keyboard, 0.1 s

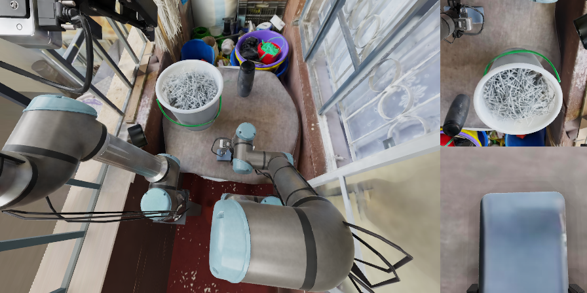R 43 891 307, -14 99 2, 7 -1 100, 71. L -168 192 292, 1 88 47, -100 -2 6, 88. Camera 907, -3 93 38, 100 3 0

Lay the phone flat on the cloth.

R> x41
